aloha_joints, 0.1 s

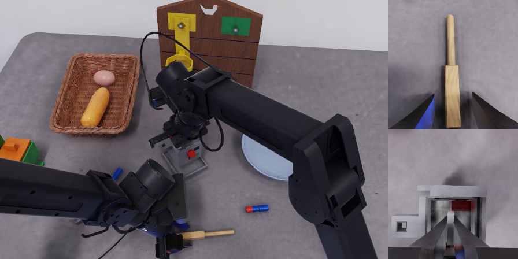R joints 43 129 115 -53 4 7, 391 55 80, 30 21 -93, 58 -81 1, 6. L joints -48 90 36 -6 17 28, 191 28 14, 11 -56 -82, -98 -19 0, 37. Camera -131 -16 743, 64 5 -77, 9 -100 0
[-0.837, 1.568, 0.633, -0.098, 0.298, 0.497, 0.42, 0.754, 2.246, 2.007, -0.933, 0.072, 0.120, 0.07]

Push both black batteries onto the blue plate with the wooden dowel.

[-0.836, 1.571, 0.634, -0.092, 0.297, 0.490, 0.41, 0.751, 2.239, 2.106, -1.028, 0.070, 0.118, 0.00]
